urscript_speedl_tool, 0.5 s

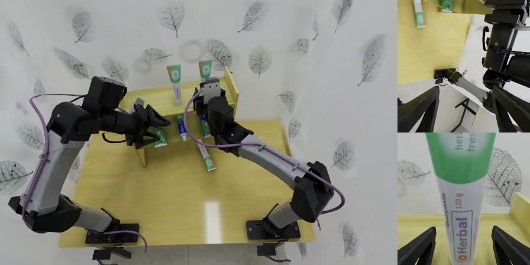R 12 565 582, -20 3 98, 98 -1 20, 59. L -123 530 380, 75 62 23, 56 -78 29, 59. Camera 959, -2 82 57, 100 2 0

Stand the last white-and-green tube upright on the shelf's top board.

speedl(in_tool([0.001, 0.006, -0.056, 0.00, 0.00, 0.00]), a=5) # right
rq_move(84) # right
speedl(in_tool([0.000, -0.026, 0.051, 0.15, -0.17, 0.53]), a=5) # left
rq_move(85) # left
